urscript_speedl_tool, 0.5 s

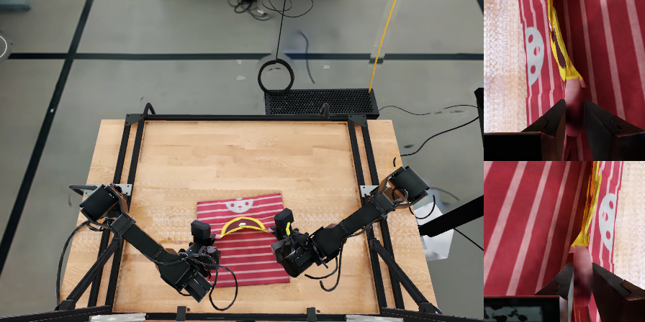R 105 971 186, -60 66 46, -25 -69 68, 12. L -99 971 160, 46 65 60, -4 70 -72, 12. Camera 1033, 0 91 41, 100 0 0

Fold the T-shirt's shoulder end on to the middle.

speedl(in_tool([-0.001, -0.001, 0.002, 0.01, 0.00, 0.01]), a=5) # right
rq_move(152) # right
speedl(in_tool([0.000, 0.000, 0.002, 0.00, -0.01, 0.00]), a=5) # left
rq_move(154) # left
